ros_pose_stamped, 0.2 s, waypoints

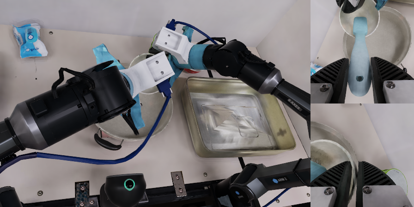R 354 -55 219, 60 39 -70, 80 -40 46, 9. L 207 58 278, 56 -34 -75, -80 -44 -40, 30. Camera -107 193 734, 48 -35 -80, -18 -94 30
right_pose: {position: {x: 0.3539, y: -0.0545, z: 0.2187}, orientation: {x: 0.741, y: 0.549, z: 0.387, w: 0.021}}
right_gripper: {position: 0.0086}
left_pose: {position: {x: 0.2074, y: 0.0581, z: 0.2782}, orientation: {x: -0.773, y: 0.527, z: -0.352, w: 0.018}}
left_gripper: {position: 0.0304}

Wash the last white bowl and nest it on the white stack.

right_pose: {position: {x: 0.3538, y: -0.0546, z: 0.2188}, orientation: {x: 0.741, y: 0.549, z: 0.387, w: 0.021}}
right_gripper: {position: 0.0000}
left_pose: {position: {x: 0.2135, y: 0.0521, z: 0.2727}, orientation: {x: -0.775, y: 0.526, z: -0.351, w: 0.022}}
left_gripper: {position: 0.0000}
